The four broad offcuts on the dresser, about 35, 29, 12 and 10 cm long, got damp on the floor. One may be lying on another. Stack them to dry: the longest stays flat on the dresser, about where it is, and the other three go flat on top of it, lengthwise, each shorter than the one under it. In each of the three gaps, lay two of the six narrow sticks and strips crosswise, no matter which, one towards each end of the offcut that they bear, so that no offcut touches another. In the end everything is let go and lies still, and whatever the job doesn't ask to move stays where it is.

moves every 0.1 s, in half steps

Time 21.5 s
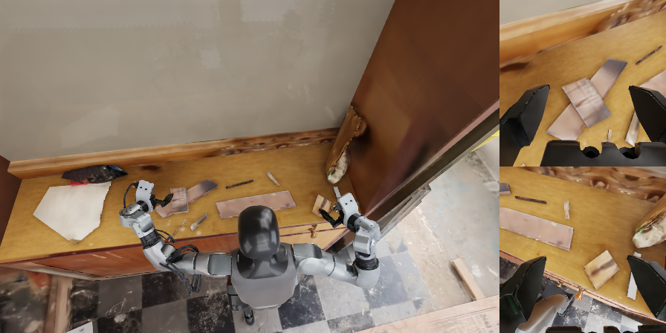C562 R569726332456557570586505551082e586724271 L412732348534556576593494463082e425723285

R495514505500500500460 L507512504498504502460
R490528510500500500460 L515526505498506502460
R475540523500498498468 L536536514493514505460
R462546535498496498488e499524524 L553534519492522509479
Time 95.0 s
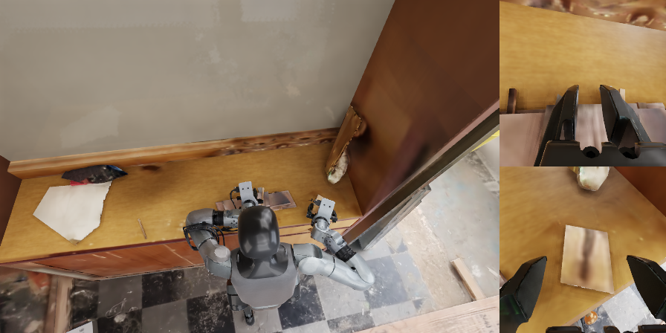C562 R573762341528561574593502463081e585728271 L496758361508555583597476506021e446733318

L426500511499478487500
L423500507498478489500
L424500503498480489500e455500452
L453500501500488492500e472506468
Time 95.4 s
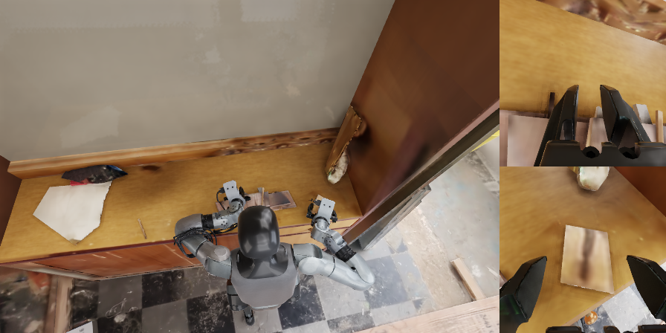C562 R573762341528561574593502463081e585728271 L482759362499556583594471520021e437731311

L451498498501490496500
L439496498501488496500
L420504492498484498500
L452502494499490496500
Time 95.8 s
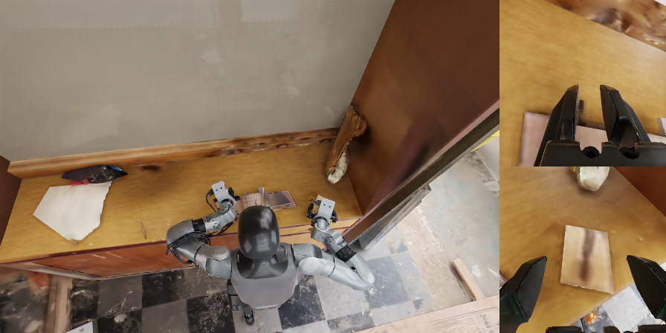C562 R573762341528561574593502463081e585728271 L470758361493555583591470527021e432729304

L453502492499492496500
L441504488498490498500
L439506488498488500500e477486452
L457504489500492498500e485494462
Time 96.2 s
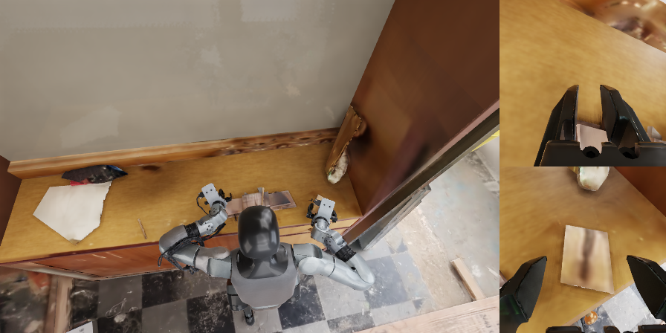C562 R573762341528561574593502463081e585728271 L461760359489557582589470533021e428725297

L463500492
L457496491502494502500
L457500489
L453498488500494502500e495534446
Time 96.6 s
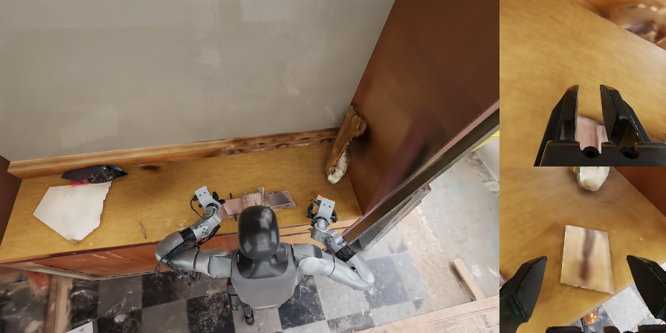C562 R573762341528561574593502463081e585728271 L454762356486558580588470537021e426725290

L447494489500494502500e498546440
L434480493505492505500
L422468494508492510500
L420482483504494509500e502510441
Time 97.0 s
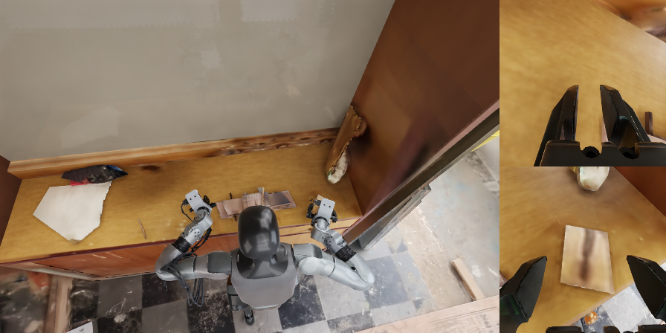C562 R573762341528561574593502463081e585728271 L443762353482559579587471541021e426731279

L417488479502494509500
L428488481502494511500
L431488480502494509500
L428492475500496508500
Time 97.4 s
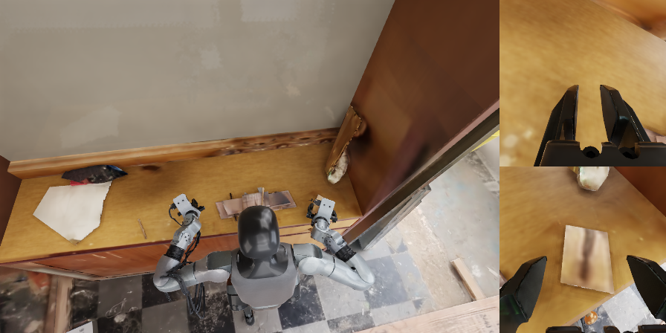C562 R573762341528561575593502463081e585728271 L431762348478559578586474544021e427731270

L419498467498494510500e511508457
L419496467498496512500e512512462
L418502461496496511500
L417506456491496513500
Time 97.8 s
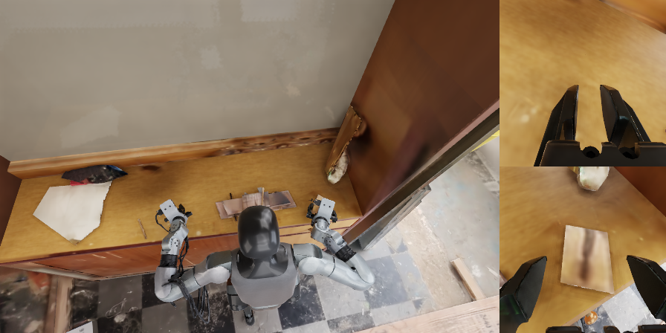C562 R573762341528561575593502463081e585728271 L418762342473558577586479546021e429732263

L417504456494496511500
L419504457493496513500
L420506453493496513500e508502481
L420506451491496513500e508502483
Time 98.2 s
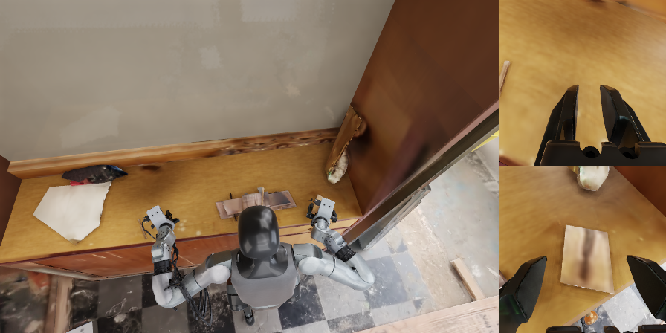C562 R573762341528561575593502463081e585728271 L407762337469558575586484548021e430731259

L419508449489496512500
L421508449489498512500
L445508462492498509500
L452504466494498509500
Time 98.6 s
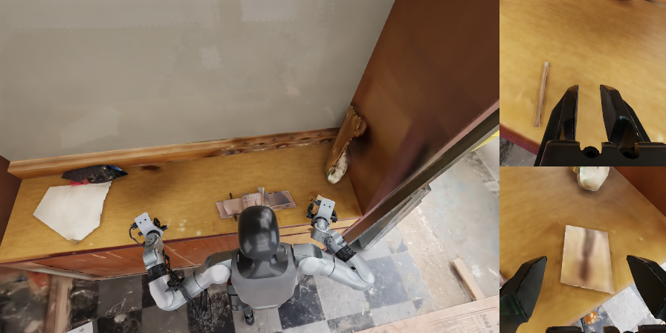C562 R573762341528561575593502463081e585728271 L394763329465559573587490549021e431730257

L455504468494498509500
L452504466494498509500
L459504471494498507500
L466502477494498507500
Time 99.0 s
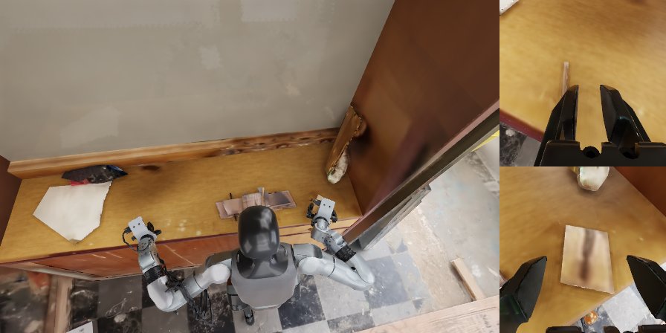C562 R573762341528561575593502463081e585728271 L388764325463559572587494550021e431729256

L471502480494498507500
L477504481495500505500
L479504481495500505500
L481506482493500505500
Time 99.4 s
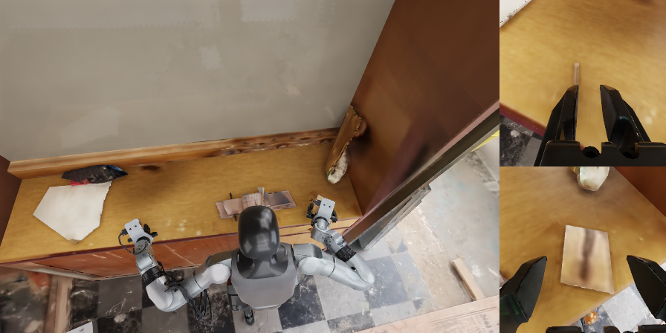C562 R573762341528561575593502463081e585728271 L384764323462558572587496550021e430728256

L481506482493500505500
L481506482493498505500
L487506485495498503500
L492506488
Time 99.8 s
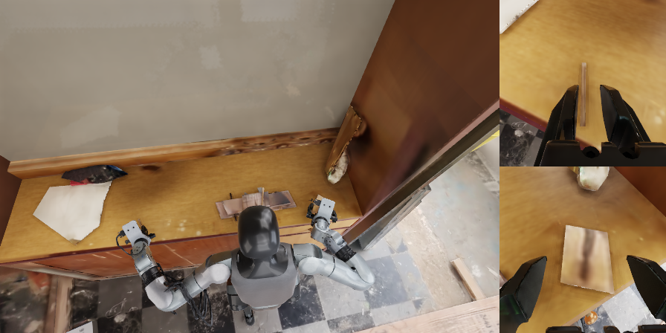C562 R573762341528561575593502463081e585728271 L382764322461558571587497550021e430728257

L496506491
L496506491
L496506491
L496504491
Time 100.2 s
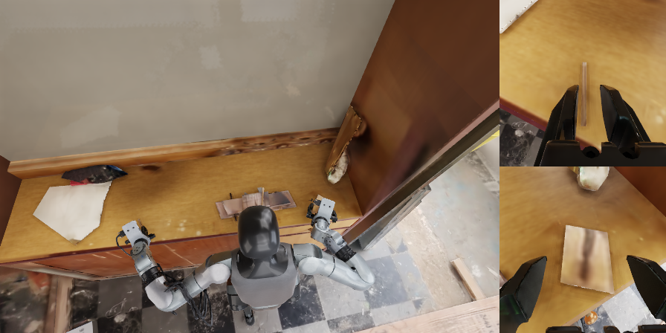C562 R573762341528561575593502463081e585728271 L382765321461559571587498550021e430728256

L497504493
L499502496
hold
hold
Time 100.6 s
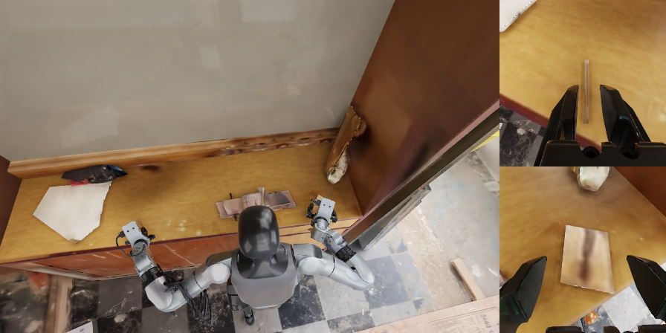C562 R573762341528561575593502463081e585728271 L382765320460559570586498550021e430728256

hold
hold
L496514507500502500506
L493526513500502500506
L492526509
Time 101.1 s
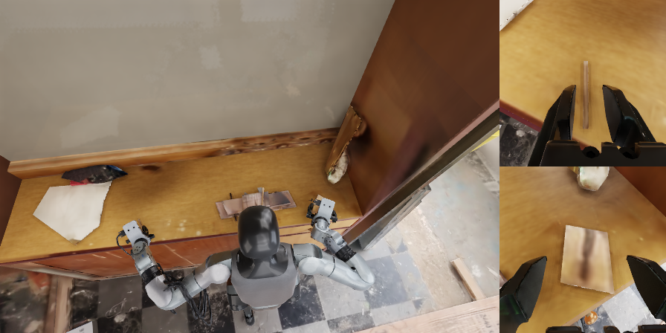C562 R573762341528561575593502463081e585728271 L381767322461559570587498550027e430729258

L493526505
L494524507
L494524509
L497520505
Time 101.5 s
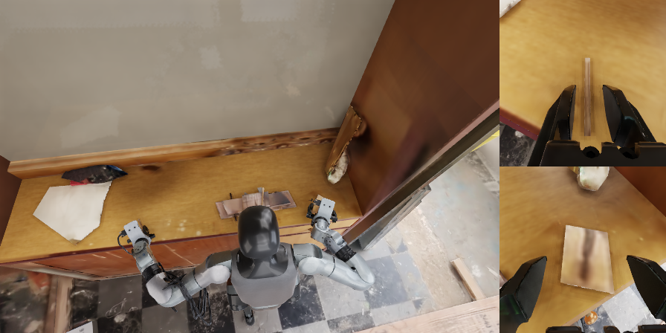C562 R573762341528561575593502463081e585728271 L380771323461559570587498550027e429731260

L497518505
L497516505
L497516505
L497516505
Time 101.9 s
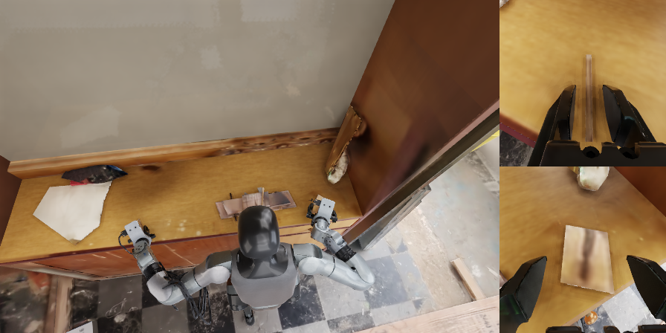C562 R573762341528561575593502463081e585728271 L379774324461560570587499550027e429732261

L499512504
L500506502
hold
hold
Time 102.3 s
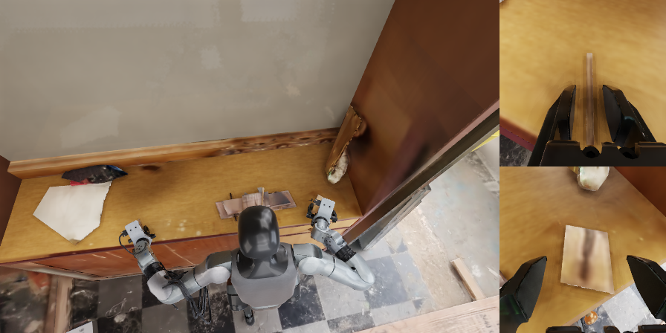C562 R573762341528561575593502463081e585728271 L379775324460560570587499550027e429732262

hold
hold
L502500502500500500473
L500502500500500500473
L500500500500500500487
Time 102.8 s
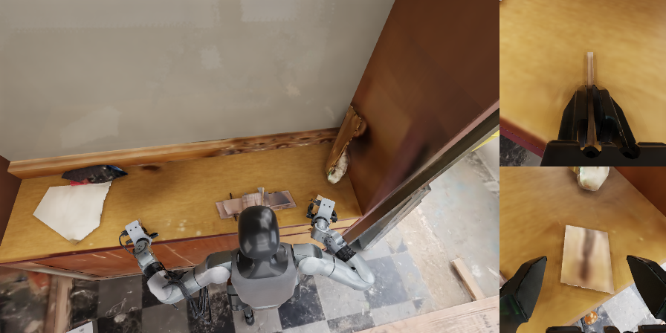C562 R573762341528561575593502463081e585728271 L379775324461560570587499550006e429732262

L500500500500500500495
L500500500500500500495
L500500502500500500495
R503510505 L502484500
R505520507500502498500 L502470500
R510528510 L525456515504504501495
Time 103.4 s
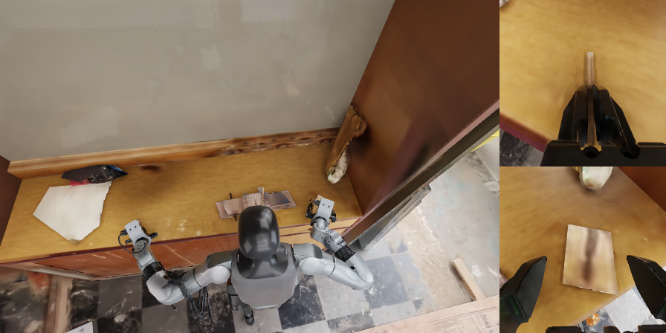C562 R572764342528560575593502464081e585729271 L380773324461560569587500549006e429731261

R513530509 L548452532510506500495
R511526506 L567460540512510500495
R509520506 L574468540513510499495
R509518506 L577472540512510500495
